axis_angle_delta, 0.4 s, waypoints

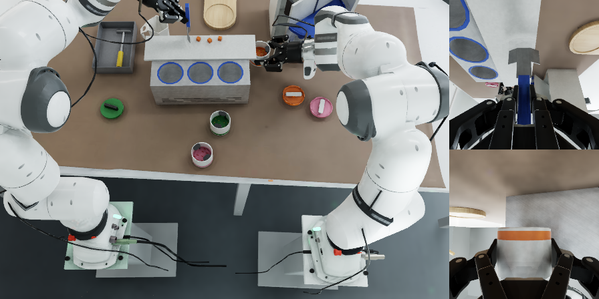R 588 -114 87, 20 89 -41, -98 22 0, 71. L 596 138 241, 4 -68 -74, 100 7 -1, 18. Camera -187 -27 1094, 37 1 -93, 6 -100 1

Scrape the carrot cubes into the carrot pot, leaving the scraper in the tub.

right position: 0.0 0.0 0.0; rotation: -0.84 0.15 -0.52 0.1; gripper: 3.0
left position: 0.1 -0.6 0.1; rotation: -0.89 -0.37 -0.26 2.7; gripper: 0.0
